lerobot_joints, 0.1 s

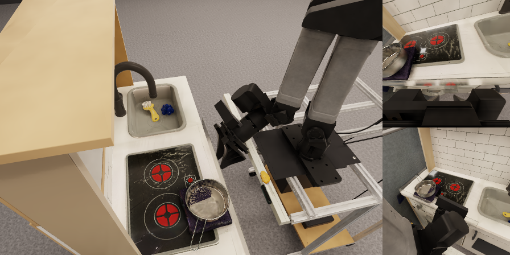R joints -38 94 5 40 -37 -20, 225 -60 22, 78 15 -60, 3 -98 -21, 37. Camera 396 298 612, -14 -65 -75, -98 21 0
{"j1.pos": -38.0, "j2.pos": 94.1, "j3.pos": 4.8, "j4.pos": 40.3, "j5.pos": -37.0, "j6.pos": -19.5, "grip.pos": 49}

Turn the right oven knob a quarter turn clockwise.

{"j1.pos": -37.4, "j2.pos": 93.9, "j3.pos": 5.2, "j4.pos": 41.1, "j5.pos": -37.1, "j6.pos": -19.2, "grip.pos": 49}
